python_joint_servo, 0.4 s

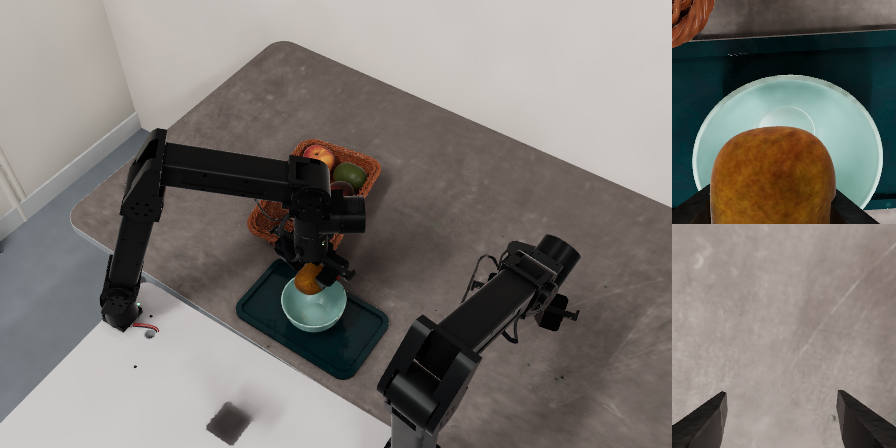R joints -9 83 64 -44 -9 -17, 347 -335 131, 45 9 -89, 18 -98 0, 52. L joints -56 110 96 -75 -1 -50, 210 8 114, 0 0 -100, -9 -100 0, 49. Camera -364 -411 1154, 53 34 -78, 54 -84 0
right.servo_j([-0.158, 1.447, 1.114, -0.769, -0.163, -0.304])
right.gripper.move(0.052)
left.servo_j([-0.973, 1.917, 1.671, -1.303, -0.016, -0.868])
left.gripper.move(0.049)

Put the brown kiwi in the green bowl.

right.gripper.move(0.053)
left.servo_j([-1.016, 1.949, 1.512, -1.113, -0.018, -0.884])
left.gripper.move(0.008)
